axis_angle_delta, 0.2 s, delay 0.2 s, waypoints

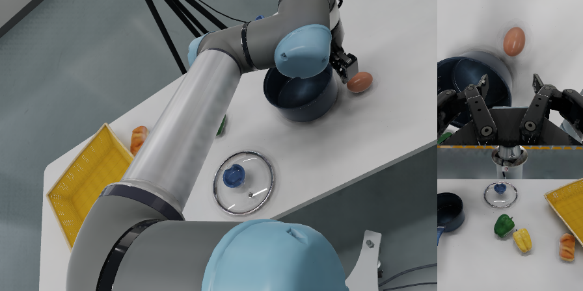R 608 -56 122, 5 5 -100, -70 -71 -7, 66. Camera 150 -250 760, 34 54 -77, 22 -84 -50

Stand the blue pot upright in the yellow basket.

position: -3.5 3.4 -0.6; rotation: 0.41 -0.37 0.84 10.3; gripper: 6.6
